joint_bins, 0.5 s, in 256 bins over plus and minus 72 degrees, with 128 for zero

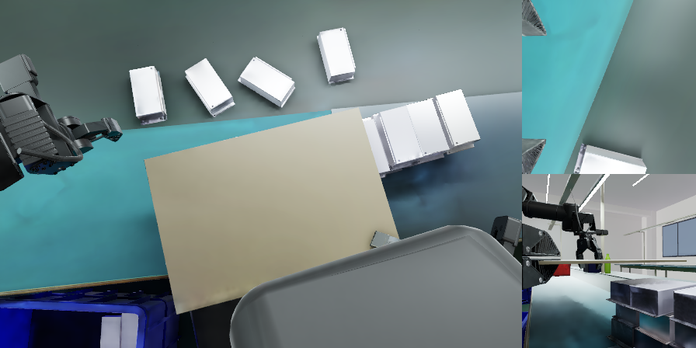R joints 64 -53 9 -116 -97 6 53, 134 -148 131, 60 80 1, 0 1 -100, 4. L joints -36 64 -49 -103 135 40 70, 403 318 82, 17 4 -99, 26 -96 1, 108. Camera 148 47 867, 18 -4 -98, -21 -98 0

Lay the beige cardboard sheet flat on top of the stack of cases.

132 115 115 140 116 136 141 0 128 128 128 128 128 128 128 254
